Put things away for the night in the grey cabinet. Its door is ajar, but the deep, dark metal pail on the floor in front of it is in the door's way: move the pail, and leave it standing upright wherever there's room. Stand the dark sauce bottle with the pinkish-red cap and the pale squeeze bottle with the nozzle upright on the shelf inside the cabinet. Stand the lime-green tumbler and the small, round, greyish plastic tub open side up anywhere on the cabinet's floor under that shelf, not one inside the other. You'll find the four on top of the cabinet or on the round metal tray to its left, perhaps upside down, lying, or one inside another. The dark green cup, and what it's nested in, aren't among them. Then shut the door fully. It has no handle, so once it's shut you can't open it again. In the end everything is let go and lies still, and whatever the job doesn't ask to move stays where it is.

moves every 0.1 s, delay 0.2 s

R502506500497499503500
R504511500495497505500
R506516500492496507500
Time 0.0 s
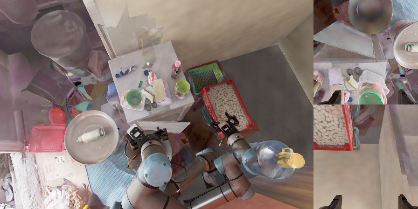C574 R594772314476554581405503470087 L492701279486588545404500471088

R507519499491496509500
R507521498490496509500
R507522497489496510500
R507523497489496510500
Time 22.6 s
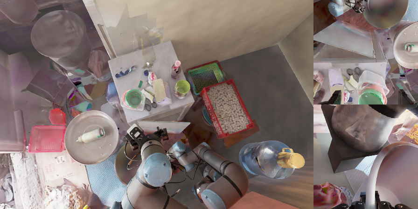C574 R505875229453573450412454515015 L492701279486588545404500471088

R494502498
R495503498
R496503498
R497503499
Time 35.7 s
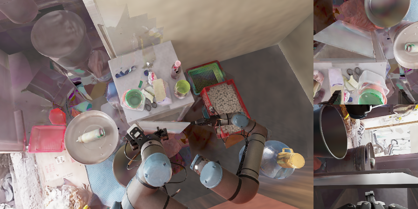C574 R560805306403521493478403507000 L492701279486588545404500471088

hold
hold
hold
hold
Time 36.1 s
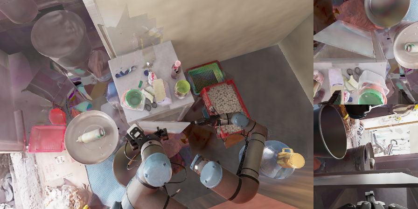C574 R560805306402521493479403507000 L492701279486588545404500471088

R494501500
R488501500
R483500500
R479501500
R477501500
R476501501
R475501501
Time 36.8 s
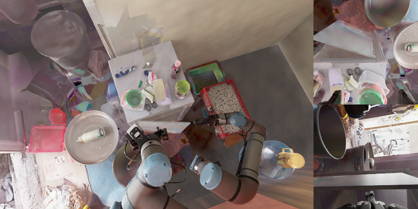C574 R557805306402520492479403508000 L492701279486588545404500471088

R475501501
R479501501
R482501499
R485500498
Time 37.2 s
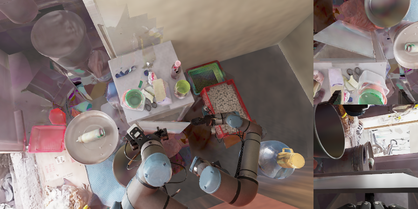C574 R551805306402521492479403508000 L492701279486588545404500471088

R488500492500498500500
R489500486500497501500
R491500483500496501500
R491500480500495502500
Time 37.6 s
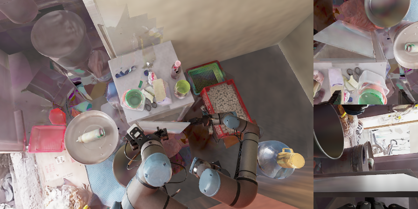C574 R547805306402520492479403508000 L492701279486588545404500471088

R491500478500494502500
R491500477500494503500
R490500476500494503500
R490500476500494503500
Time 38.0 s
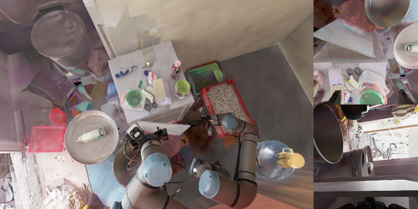C574 R545805301403519488480402507000 L492701279486588545404500471088

R490500475499493503500
R490500475499493503500
R491500477499494502500
R490500478499494502500
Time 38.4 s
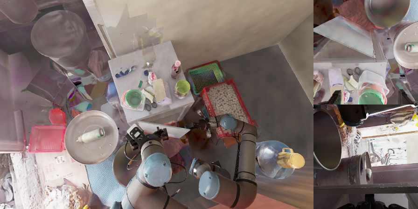C574 R543805296403517483482402506000 L492701279486588545404500471088

R489501479499494502500
R488500478500494503500
R487500478500493503500
R487500478500493503500
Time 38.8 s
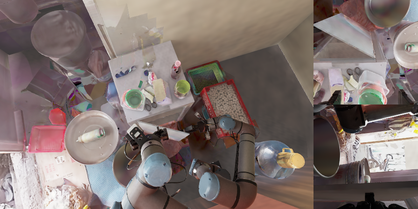C574 R540805291404515478484402506000 L492701279486588545404500471088

R487500478499493503500
R487500477499493503500
R487500478499493503500
R486500478499493503500
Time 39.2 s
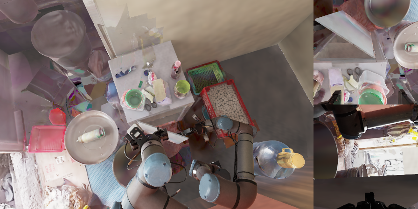C574 R537805286405512473486401505000 L492701279486588545404500471088

R485501479499493503500
R484501480499493502500
R483501480499493502500
R483500480498493502500
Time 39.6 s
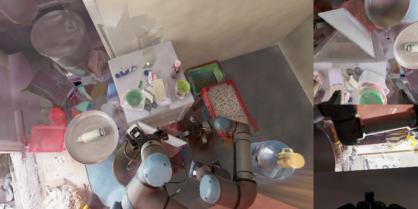C574 R534804281406510467488401505000 L492701279486588545404500471088

R483500481498493503500
R483500481498493503500
R483500481499493503500
R482500482499493503500
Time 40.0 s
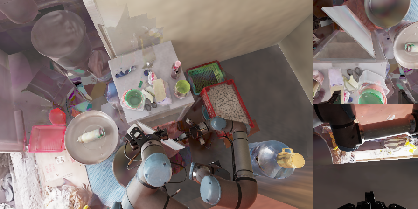C574 R530805276408508462489401505000 L492701279486588545404500471088

R482500483499493503500
R481499484499493503500
R480499485498493503500
R480499485498493503500
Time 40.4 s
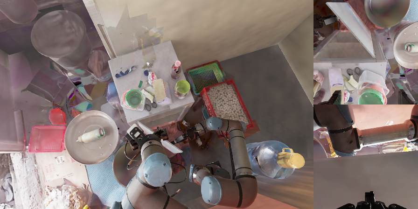C574 R526804272410505456492401506000 L492701279486588545404500471088

R481500486498493502500
R483500487499493502500
R484500488499494502500
R486500490499494502500
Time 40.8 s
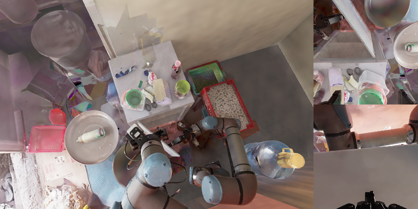C574 R521804268413502451494400507000 L492701279486588545404500471088

R488500492499496502500
R489500493499496502500
R490500494499496501500
R490500494499496501500
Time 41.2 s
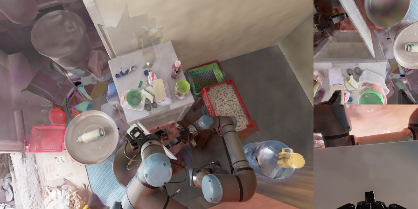C574 R517804265415500447495400507000 L492701279486588545404500471088

R491500495499497501500
R491500495500497501500
R492500496
R492500496500498501500
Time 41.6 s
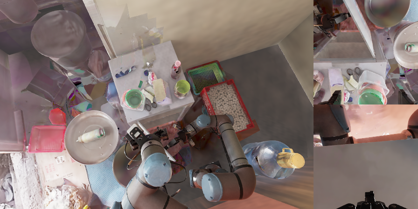C574 R515804264417499444495400508000 L492701279486588545404500471088

R493500497500498501500
R494500497
R495500497499498501500
R495500498
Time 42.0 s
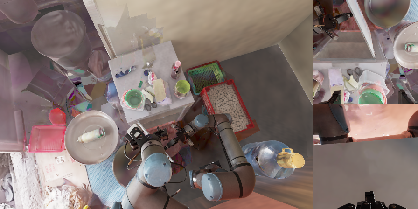C574 R513804263418499442496400508000 L492701279486588545404500471088

R496500498
R496500498500498500500
R496500498
R496500498500498500500
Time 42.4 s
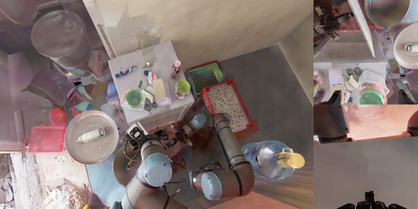C574 R512804263419498441497400509000 L492701279486588545404500471088

R496500498
R496500498
R496500498499499501500
R496500498
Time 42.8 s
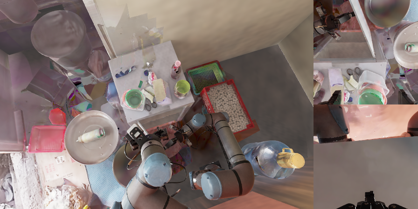C574 R511804262420498440497400508000 L492701279486588545404500471088

R496500498
R497500499500499501500
R498500499
hold
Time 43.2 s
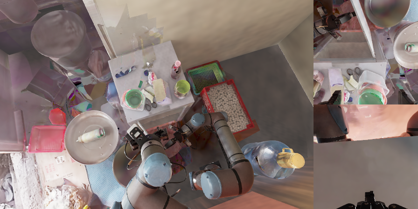C574 R510804262420497440497400509000 L492701279486588545404500471088

hold
hold
hold
hold
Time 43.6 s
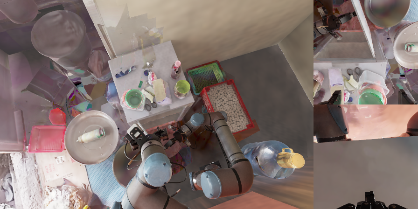C574 R510804261421496439498400509000 L492701279486588545404500471088

R504499503 L496504501499498499500
R507497506501500500500 L492509501498496499500
R511496509502500500500 L488513502497494498500
R513495511503501500500 L485516503497493497500
R513495510503501500500 L486515503497493497500
R513493511505501500514 L485515503497493497500
R513492511506501501511 L485515502497493497500
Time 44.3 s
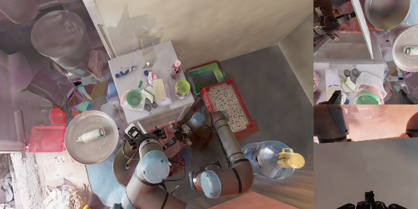C574 R511804263421497439498400508000 L490703279486589543405501468088

R513490511507501501511 L484516502497492497500
R513489511507502501511 L483517502496492497500
R514489511508502501500 L483518503496492497500
R514488511508502501500 L483518503496491497500
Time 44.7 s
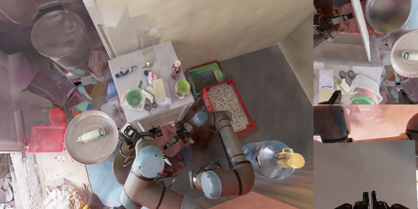C574 R515801265421499439498400504009 L486707280486591540408502461088

R511491509506501501500 L487515503497493498500
R511490509507501501510 L487515503497493498500
R510489509507502501510 L487515503497493498500
R511487509508502501510 L485516503497493497500
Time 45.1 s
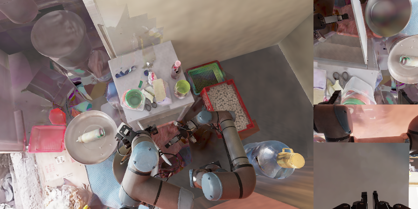C574 R518799267420502440499400499011 L483711280485592536410503456088

R512486510509502501510 L484518503497493497500
R512485510509502501505 L483518503497492497500
R512485510510502501500 L483519503497492497500
R511486509509502500500 L485516503497493497500
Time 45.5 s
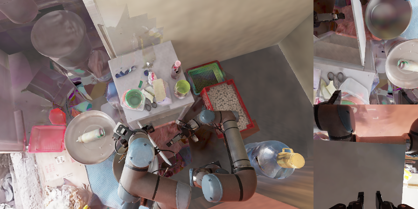C574 R520796270419505442500400492021 L479715281485593533414504450088

R511486509509502500510 L485517503497493497500
R511486509509502500510 L485517503497493497500
R511485509509502501510 L485518503497493497500
R511485510509502501510 L484518503497492497500
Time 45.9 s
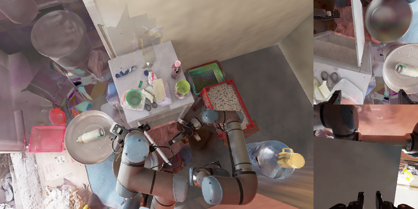C574 R523793272418509443500401484021 L475719282485594530417505445088

R511484510509502501506 L484519503498492497500
R511484510510502501500 L483519503498492496500
R511485509509502501500 L485517502498493497500
R511486509509502501511 L485517502498493497500
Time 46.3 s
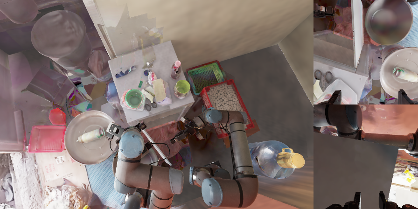C574 R526789274417512445501403477031 L471723282486595527421505439088

R511486510509502500511 L485517502498493497500
R511485510509502500510 L484518502498493497500
R511485511509502500510 L484519502498492497500
R511484511509502500505 L483519502497492496500
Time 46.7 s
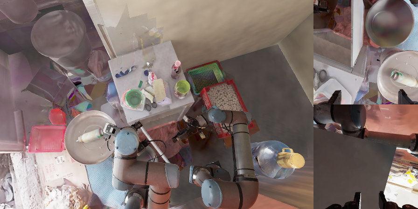C574 R528786276416516448501405470034 L468727283487596524424506435088

R511484511510502501500 L483519502497492496500
R511485511509502501500 L484519502498493496500
R511485511509502501511 L484519502498493497500
R511485511509501500511 L484519502498493497500
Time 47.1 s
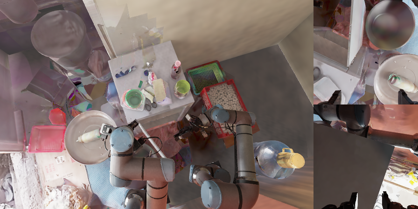C574 R530783278416519450501407464042 L464731283488597522428507431088

R511485511509501500511 L484519502498492497500
R511485512509501500511 L484520502498492497500
R510484512509501500506 L483520502498492497500
R510484512509502500500 L483520502498492497500
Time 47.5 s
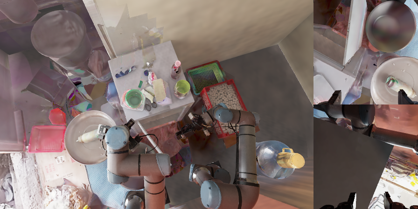C574 R533779281415523452501410456050 L460735283490598519433508426088

R510484512510502500500 L483520502498493497500
R509487510508501500500 L487516502499494497500
R509488510508501500511 L487516502499494497500
R509488510508501500511 L487516502499494497500
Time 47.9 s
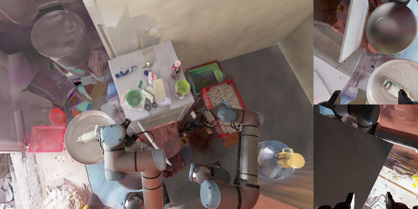C574 R535775284415526455500414449053 L456740284491598517438508422088

R509487511508501501511 L485517501499493497500
R510486512508501501511 L484518501499493497500
R510486513508501501506 L484519501499493497500
R510486513508501500500 L484520501499493497500
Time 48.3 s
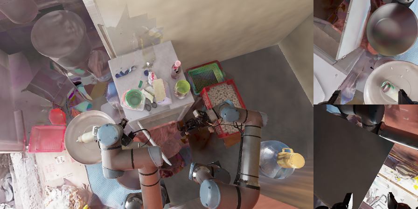C574 R537772287414529458500417444061 L453744284492598516443509419088

R510486513509501500500 L484520501498493496500
R509488512508501500500 L486517501498494497500
R509488512508501500511 L486517501498494497500
R509488512507501500511 L485517501499493497500
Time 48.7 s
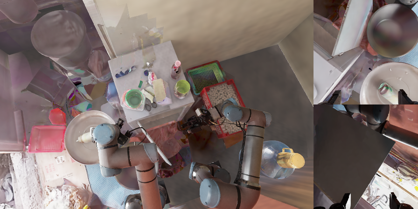C574 R540769290414531460500421438064 L449748284494599515448509415088

R509487513507501500511 L485518501499493497500
R509487514508501500511 L484519502499493497500
R509487514508501500506 L484520502499493497500
R509487514508501500500 L483520502499493496500
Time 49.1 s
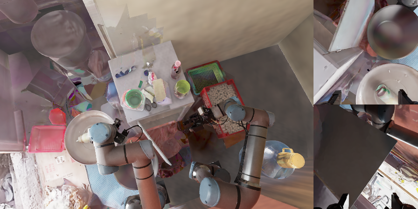C574 R541766292414533462500425434069 L446752284496599513452510413088

R509487514508500500500 L483520501499493496500
R508489513507500500500 L485518501499493497500
R508489513507500500512 L485518501499493497500
R508489514507500501512 L485518501499493497500
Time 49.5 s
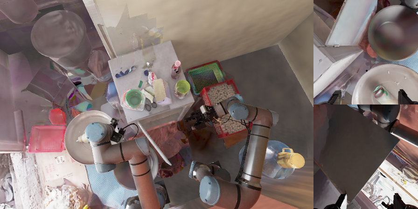C574 R543763295413536465499430429075 L443756285498599512457510410088

R509489514508501501512 L485518501499493497500
R509489515508501501512 L484519501499493497500
R509489516508501501506 L484519501499493497500
R509488516508501500500 L484520501499493496500
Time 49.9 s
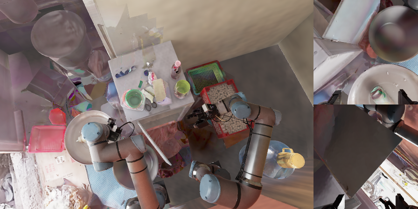C574 R546760299413538467500435424084 L439761285500599512463511408088

R508488516508500500500 L484520501499493496500
R507490514507500500500 L486518501499494497500
R507490515507500500500 L485518501499494497500
R507491515507500501500 L485518501499494497500
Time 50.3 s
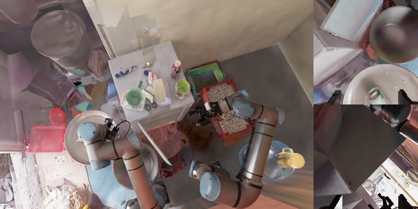C574 R547758302413539470500439421087 L435765285501599511468511406088

R508491516507500501500 L484518501499493497500
R508491517507500501500 L484519501499493496500
R508491517507500501500 L484519501499493496500
R508490517507501501500 L484520501499493496500
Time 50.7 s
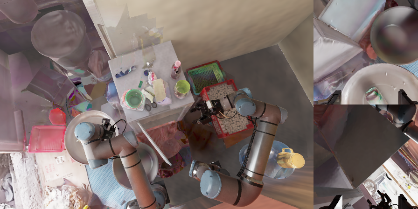C574 R549755305413541472500444417087 L431769285504599510474511404088

R508490517507501501500 L484520501499493497500
R507491515506501500500 L485518500499494497500
R506492515506500500500 L485518500499494497500
R506492515507500500500 L485518500499493497500
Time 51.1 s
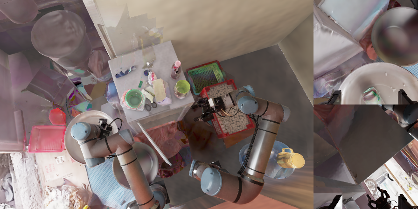C574 R551753309413542475501449414087 L428774286506599510480511403088

R506493517507500501500 L485519501499493497500
R506493518507500501500 L484519501499493497500
R507493519507500501500 L484520501499493496500
R507493519507500501500 L484520501499493496500
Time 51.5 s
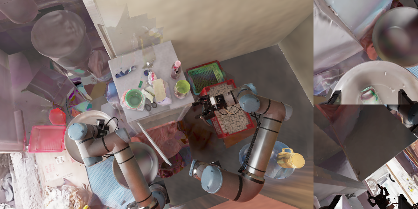C574 R552751313413543477501454411087 L424778286508599509485510402088

R507493519508500501500 L484520501499493496500
R506493517507500501500 L485518501499494497500
R505493517507500501500 L485518501499494497500
R505494517507500501500 L485518500499494497500
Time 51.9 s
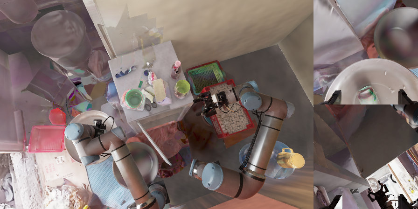C574 R554749317412543479502458409087 L420782286510599509491510401088

R504494518507499501500 L485518500499493497500
R504494518507499501500 L484519500499493497500
R504494519507499501500 L484520501499493497500
R504493519507499501500 L484520501499493496500
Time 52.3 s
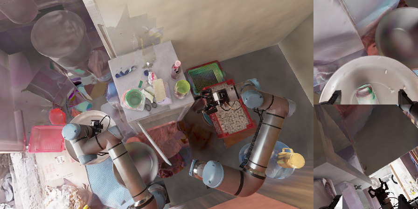C574 R555748320412543481503464407087 L417786286512599509497509401088

R504493519507499501500 L484520501499493496500
R503494517506500500500 L486518500499494497500
R502494517507500500500 L485518500499493497500
R502494517507499501500 L485518500499493497500
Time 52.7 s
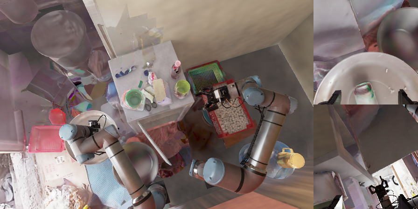C574 R555746325412544482504469405087 L413791286514599509503509400088

R501494518507499501500 L484519500499493497500
R501494518507499501500 L484519501499493496500
R501494519507499501500 L484520501500493496500
R501494519507499501500 L484520501500493496500
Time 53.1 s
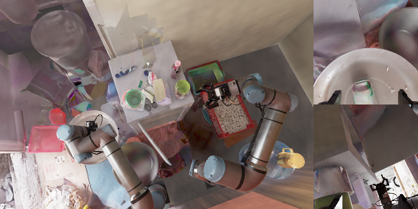C574 R556745328412544484505474404087 L410795286516598509508508401088

R501494519507499501500 L484520501500493497500
R500495517507499501500 L486518500500494497500
R499495517507499501500 L486518500499494497500
R499495517507498501500 L485518500499494497500
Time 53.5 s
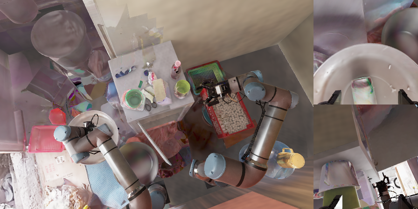C574 R556743333411544485506479402087 L406799287519598510514507401088

R498494518507498501500 L485519500499493497500
R498494518507498501500 L484518500500493497500
R498494517507498501500 L484517501500493497500
R498495516506498501500 L485516500500494497500
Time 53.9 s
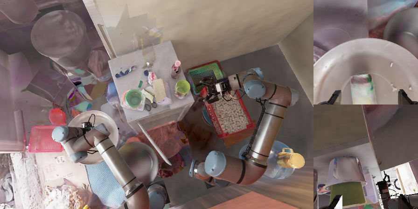C574 R556742336411544486507484402087 L403803287520597510519506402088

R498495515506499501500 L487516500500495497500
R498496514505499501500 L488514500500495497500
R499496511504499501500 L490511501500496498500
R499497510504499501500 L491510501500496498500
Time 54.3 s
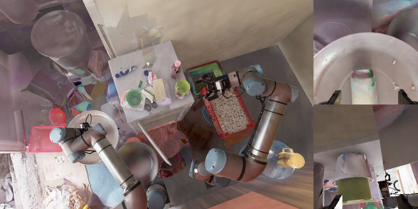C574 R555741340411544487509489401087 L399807287522597511524506403088

R499497510504499500500 L492509501500497498500
R498497509503499500500 L492509500500497498500
R498497508503499500500 L492508500500497498500
R498498508503499500500 L493508500500497499500
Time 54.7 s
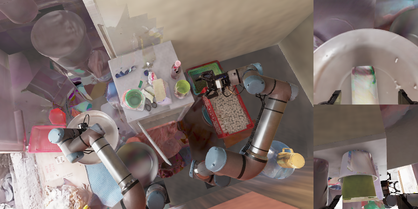C574 R555740343411544488510492401087 L397810287524596512528505404088

R498498507503500501500 L493507500500497499500
R498498507503500501500 L494507501
R499498507 L494506500500498499500
R499498506503500500500 L495506500
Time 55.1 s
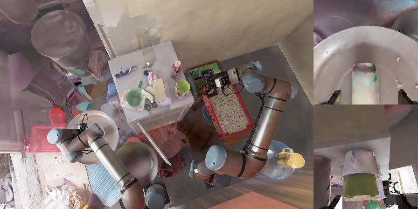C574 R554740344411544488511494401087 L396811287525596513530505405088

R499498506 L495505500500498499500
R499499505 L496505500
R499499505 L496504501
R499499504502499500500 L496504501500498499500
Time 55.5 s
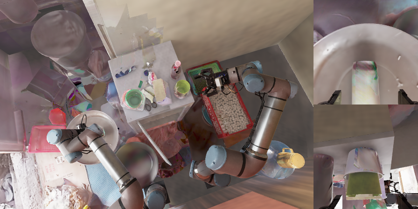C574 R554739345411544489511496401087 L395813287525596513531504405088

R499499504 L497504500
R499499504 L497504500
R499499504 L497503500
R499499503 L496503500500499499500
